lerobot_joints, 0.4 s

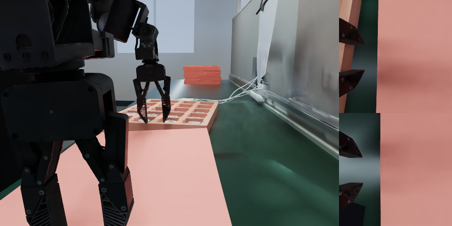R joints 6 -58 13 -47 34 -35 41, 204 -594 64, 7 7 -100, 100 4 7, 47. L joints 2 9 -63 -97 -72 65 -64, 188 -10 62, 8 -6 -99, -100 -5 -8, 47. Camera 314 -853 239, -10 98 -18, 100 10 0
{"right_j1.pos": 6.2, "right_j2.pos": -58.3, "right_j3.pos": 13.2, "right_j4.pos": -47.5, "right_j5.pos": 34.2, "right_j6.pos": -35.2, "right_j7.pos": 41.0, "right_grip.pos": 46, "left_j1.pos": 2.5, "left_j2.pos": 9.3, "left_j3.pos": -63.4, "left_j4.pos": -97.0, "left_j5.pos": -72.3, "left_j6.pos": 64.6, "left_j7.pos": -64.4, "left_grip.pos": 46}

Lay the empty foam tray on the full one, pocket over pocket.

{"right_j1.pos": -1.2, "right_j2.pos": -53.5, "right_j3.pos": 17.7, "right_j4.pos": -39.4, "right_j5.pos": 39.9, "right_j6.pos": -36.6, "right_j7.pos": 37.5, "right_grip.pos": 45, "left_j1.pos": 2.3, "left_j2.pos": 6.2, "left_j3.pos": -61.2, "left_j4.pos": -89.7, "left_j5.pos": -66.8, "left_j6.pos": 60.7, "left_j7.pos": -56.8, "left_grip.pos": 45}
